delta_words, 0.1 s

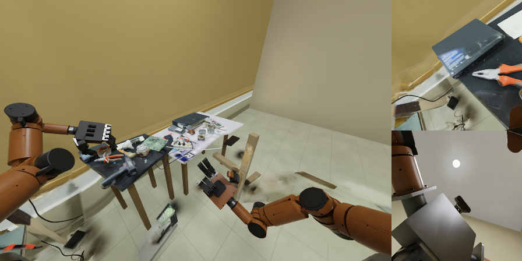R 105 459 383, 0 -93 -36, 99 6 -16, 102, tips -93 -61 159, -142 -169 148, -118 -190 145, -37 -90 42, -19 -109 35. L -591 526 614, -32 94 8, 54 11 84, 59, tips -92 67 154, -120 145 151, -86 152 151, -36 90 43, -18 109 35. Base. Camera 657, 0 53 85, 100 0 0

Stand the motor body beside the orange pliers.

R right 0 tipaway 0 close 1t500500500i500500500m500500500r500500500l500500500 L left 18 down 11 near 17 tipaway 2 cw 3 tipright 3 close 2t500500500i500500501m500500500r500500500l500500500 B500500500
